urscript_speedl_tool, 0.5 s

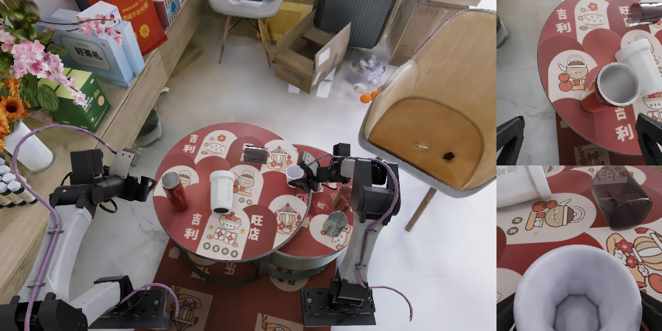R 180 919 546, -86 46 23, 29 7 95, 63. L -305 743 426, 31 72 61, 93 -11 -34, 89. Camera 975, 1 84 54, 100 -2 0

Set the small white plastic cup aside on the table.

speedl(in_tool([-0.046, -0.006, 0.020, 0.01, -0.01, 0.05]), a=5) # right
rq_move(194) # right
speedl(in_tool([0.000, 0.000, 0.000, 0.00, 0.00, 0.00]), a=5) # left
rq_move(2) # left
